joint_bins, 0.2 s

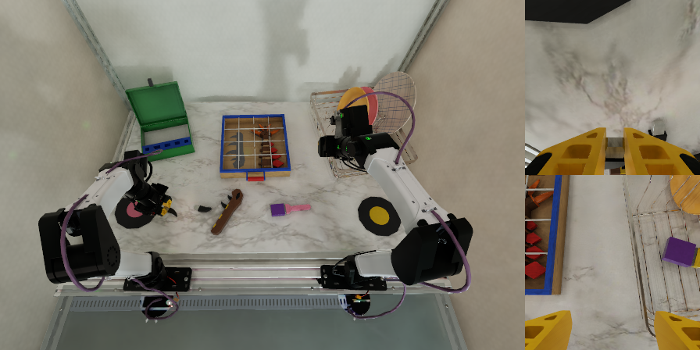R joints 13 80 70 -43 4 8, 364 -245 212, 60 4 -80, 4 -100 -2, 53. L joints 11 82 48 -58 11 -57, 216 306 64, 1 -20 -98, 92 -39 10, 11. Camera -116 -2 854, 51 -2 -86, -1 -100 2

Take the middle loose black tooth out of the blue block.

128 128 128 128 128 128 145 136 138 111 145 136 134 9
